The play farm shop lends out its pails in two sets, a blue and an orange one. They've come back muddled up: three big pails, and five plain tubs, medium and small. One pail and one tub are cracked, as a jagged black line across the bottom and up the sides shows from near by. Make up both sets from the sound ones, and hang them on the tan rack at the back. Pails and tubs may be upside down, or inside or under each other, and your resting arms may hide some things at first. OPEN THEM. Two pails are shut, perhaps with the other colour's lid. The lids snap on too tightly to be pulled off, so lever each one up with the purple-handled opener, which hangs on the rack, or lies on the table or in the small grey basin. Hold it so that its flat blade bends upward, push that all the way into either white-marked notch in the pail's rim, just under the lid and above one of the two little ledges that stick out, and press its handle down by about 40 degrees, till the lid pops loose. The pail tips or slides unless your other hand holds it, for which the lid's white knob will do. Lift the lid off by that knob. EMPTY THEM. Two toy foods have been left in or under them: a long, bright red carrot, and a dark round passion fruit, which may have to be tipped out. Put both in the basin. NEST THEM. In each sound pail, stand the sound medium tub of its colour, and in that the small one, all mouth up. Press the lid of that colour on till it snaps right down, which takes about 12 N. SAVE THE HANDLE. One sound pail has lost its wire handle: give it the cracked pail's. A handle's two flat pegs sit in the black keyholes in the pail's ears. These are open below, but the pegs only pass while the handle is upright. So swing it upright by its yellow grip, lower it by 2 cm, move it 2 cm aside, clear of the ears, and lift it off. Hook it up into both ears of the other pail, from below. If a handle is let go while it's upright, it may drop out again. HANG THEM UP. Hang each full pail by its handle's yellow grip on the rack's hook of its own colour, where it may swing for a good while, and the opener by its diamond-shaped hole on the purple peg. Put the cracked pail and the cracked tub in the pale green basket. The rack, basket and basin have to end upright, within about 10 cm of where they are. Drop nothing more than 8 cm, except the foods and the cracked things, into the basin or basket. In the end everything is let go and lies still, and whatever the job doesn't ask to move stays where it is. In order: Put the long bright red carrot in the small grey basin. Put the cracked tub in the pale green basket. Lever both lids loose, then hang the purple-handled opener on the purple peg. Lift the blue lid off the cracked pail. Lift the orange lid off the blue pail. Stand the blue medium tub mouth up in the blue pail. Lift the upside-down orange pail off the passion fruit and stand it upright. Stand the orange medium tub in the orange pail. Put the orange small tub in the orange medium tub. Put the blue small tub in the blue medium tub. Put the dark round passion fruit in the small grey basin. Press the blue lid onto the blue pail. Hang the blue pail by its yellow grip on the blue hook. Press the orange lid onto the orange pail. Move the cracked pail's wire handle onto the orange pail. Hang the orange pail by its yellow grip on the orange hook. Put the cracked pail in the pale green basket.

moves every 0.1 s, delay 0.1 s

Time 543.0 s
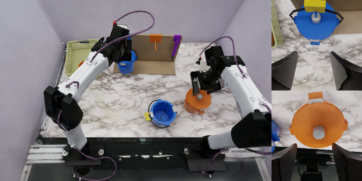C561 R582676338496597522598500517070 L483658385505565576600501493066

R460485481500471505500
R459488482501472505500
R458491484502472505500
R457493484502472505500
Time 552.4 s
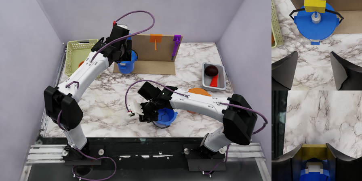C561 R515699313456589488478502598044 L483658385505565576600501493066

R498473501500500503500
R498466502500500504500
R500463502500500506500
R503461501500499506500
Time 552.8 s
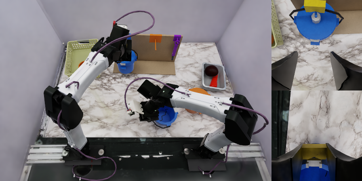C561 R515694313456589488478503598044 L483658385505565576600501493066

R506461501500500507500
R509463502499499507500
R512465502499499507500
R514467502499498507500
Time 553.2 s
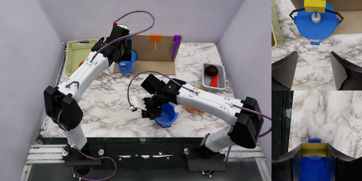C561 R518685314453588488480502598044 L483658385505565576600501493066

R516469502499498507500
R518471502499497507500
R519472503499497507500
R515477501500497506500
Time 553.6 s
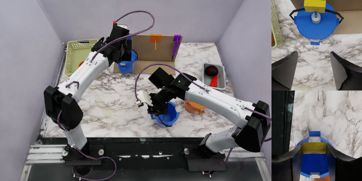C561 R524679316451586488480502598044 L483658385505565576600501493066

R511481500500497505500
R506485498500497505500
R501487499500497505500
R499488499500498506500
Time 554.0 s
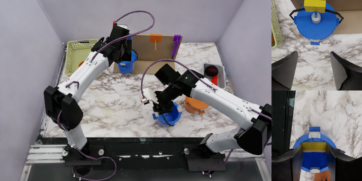C561 R528677316450586487479503598044 L483658385505565576600501493066

R497488499500498505500
R497489499501499505500
R497489499501499505500
R496489500501499505500
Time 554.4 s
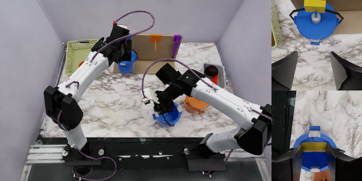C561 R528676316450586487479503598044 L483658385505565576600501493066

R496490500500499505500
R496492500500499504500
R496494501501499503500
R497497501
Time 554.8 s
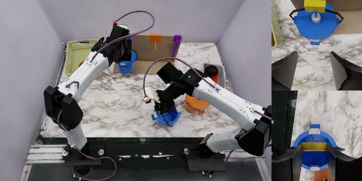C561 R528674316448584486478503598044 L483658385505565576600501493066

R498498501
R498499501
R498499501
R498500502
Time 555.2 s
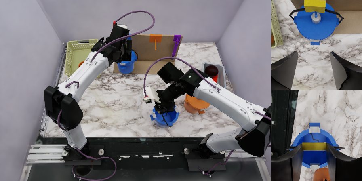C561 R528674316447584486478502598044 L483658385505565576600501493066

R498500502
R498500502
R498500501
R499501502
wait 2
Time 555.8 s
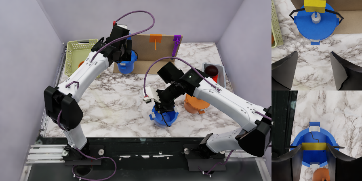C561 R527674316447583487478502598044 L483658385505565576600501493066

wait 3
R502500500499500502490
R503499501498500503490
R505498500497500506490
R508496499496500508490
